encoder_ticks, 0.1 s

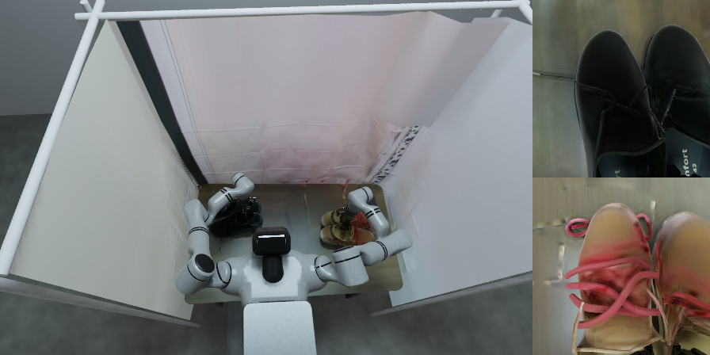R joints 19 77 -103 -88 -119 -90 287, 275 -365 97, -1 1 -100, -100 1 1, 21. L joints -65 -105 119 61 124 91 -319, 362 106 101, 0 1 -100, 100 -8 0, 14. Camera -189 38 1452, 48 -3 -87, -6 -100 1
2264,2925,874,1044,691,1021,5317,21,1311,856,3399,2740,3462,3079,-1577,14

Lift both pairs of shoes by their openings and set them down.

2265,2958,851,1060,661,1047,5323,0,1301,810,3413,2680,3479,3030,-1565,0
